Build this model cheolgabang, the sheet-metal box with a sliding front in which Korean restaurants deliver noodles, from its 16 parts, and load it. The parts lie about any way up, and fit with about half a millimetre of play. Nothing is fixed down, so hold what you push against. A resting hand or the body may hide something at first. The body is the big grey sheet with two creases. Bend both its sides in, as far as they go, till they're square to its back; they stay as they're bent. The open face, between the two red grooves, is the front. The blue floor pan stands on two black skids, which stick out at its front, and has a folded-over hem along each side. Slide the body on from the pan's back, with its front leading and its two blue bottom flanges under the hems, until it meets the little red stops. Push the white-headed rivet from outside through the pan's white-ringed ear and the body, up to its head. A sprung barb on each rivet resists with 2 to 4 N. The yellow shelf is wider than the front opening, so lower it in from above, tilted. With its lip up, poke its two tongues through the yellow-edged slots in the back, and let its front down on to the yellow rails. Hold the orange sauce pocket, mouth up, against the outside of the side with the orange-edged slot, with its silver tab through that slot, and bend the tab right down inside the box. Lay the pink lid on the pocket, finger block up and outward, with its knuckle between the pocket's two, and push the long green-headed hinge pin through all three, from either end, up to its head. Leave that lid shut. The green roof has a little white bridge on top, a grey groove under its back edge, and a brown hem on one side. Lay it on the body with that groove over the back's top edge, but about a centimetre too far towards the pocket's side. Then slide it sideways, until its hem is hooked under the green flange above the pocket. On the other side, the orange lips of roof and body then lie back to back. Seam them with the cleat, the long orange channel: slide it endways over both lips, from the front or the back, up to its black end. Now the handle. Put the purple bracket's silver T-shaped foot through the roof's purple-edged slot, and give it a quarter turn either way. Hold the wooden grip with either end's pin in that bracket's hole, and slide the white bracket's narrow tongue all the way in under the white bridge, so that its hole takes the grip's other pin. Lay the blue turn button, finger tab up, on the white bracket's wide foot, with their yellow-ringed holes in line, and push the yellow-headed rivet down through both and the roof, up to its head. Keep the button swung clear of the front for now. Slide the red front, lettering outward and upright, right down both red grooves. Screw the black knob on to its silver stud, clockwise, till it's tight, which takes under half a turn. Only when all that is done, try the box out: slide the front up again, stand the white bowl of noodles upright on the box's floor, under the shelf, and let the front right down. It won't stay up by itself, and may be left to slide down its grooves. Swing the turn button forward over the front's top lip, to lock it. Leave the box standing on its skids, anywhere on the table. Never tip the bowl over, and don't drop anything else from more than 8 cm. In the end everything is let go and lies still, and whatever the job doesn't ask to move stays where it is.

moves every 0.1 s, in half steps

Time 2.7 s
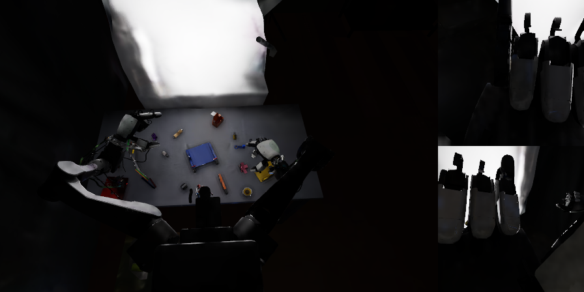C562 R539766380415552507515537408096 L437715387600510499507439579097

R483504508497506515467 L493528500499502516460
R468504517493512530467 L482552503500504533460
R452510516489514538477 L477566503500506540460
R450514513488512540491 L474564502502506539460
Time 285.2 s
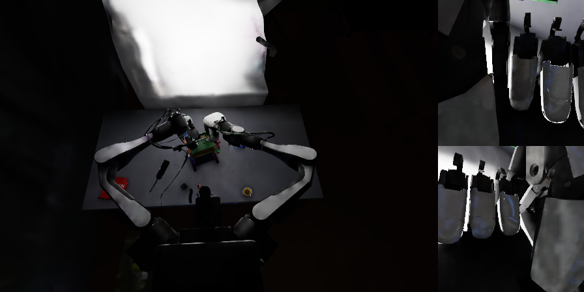C562 R488762406440576477538502408021 L475759401580560495466551579015

hold
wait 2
R498504501 L500502500
R500506503
R500510503
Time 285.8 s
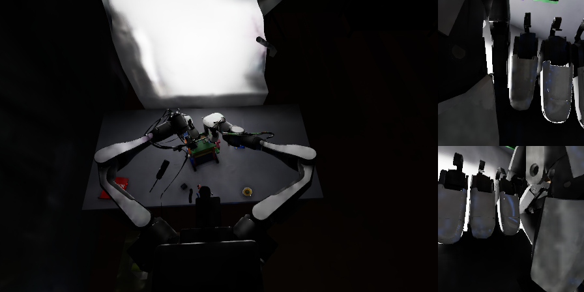C562 R488763405440576476539502408021 L475759401580560495467550580015

R500510503
R496506501500500500490
R492504499500500503490
R490504497498500504490
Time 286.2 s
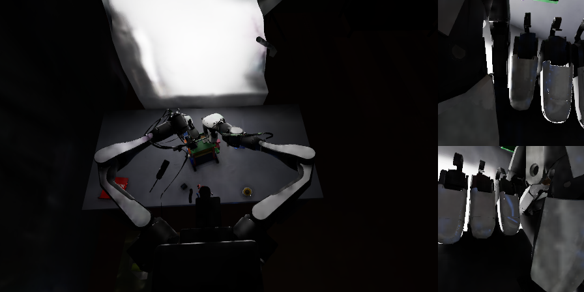C562 R486763405438575476538502408021 L475759401580560495467550580015

R493504498498500504490
R496504498
hold
hold
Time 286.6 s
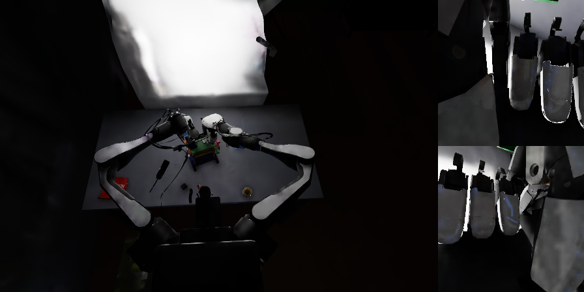C562 R486763405437574476538502408021 L475759401580560495467550580015

hold
hold
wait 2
R503502500498500504490
R504502499496500508490 L501502502
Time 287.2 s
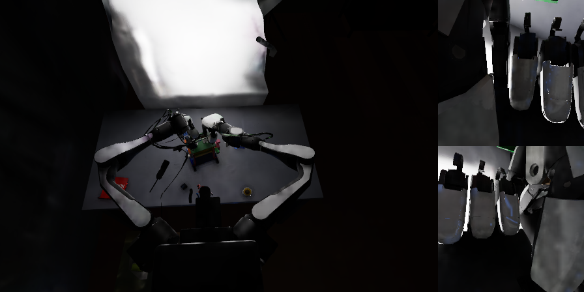C562 R485764405435572475538502408021 L475759401580560495467550580015

R507502500497498510490
R506502498496498511490
R500502497498498507490
R495502496
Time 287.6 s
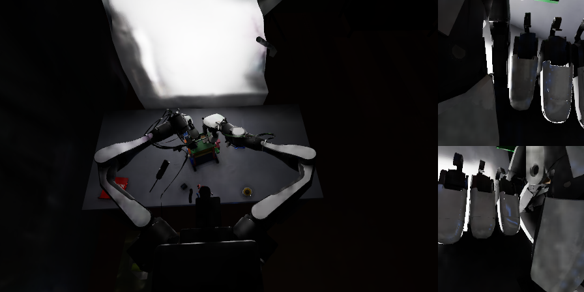C562 R485764405432568473539503408021 L475759401580560495467550580015

R491500494
R485500494
R482500493
R484500492
